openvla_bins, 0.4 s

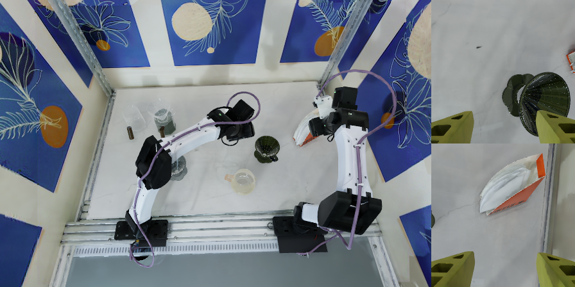R 393 -65 866, 15 -1 99, 95 -27 -15, 47. L 115 -42 969, 39 8 92, 91 -21 -36, 48. Camera 971, -3 -51 -86

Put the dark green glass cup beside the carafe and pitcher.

128 128 128 128 128 129 132 131 131 132 127 130 131 132
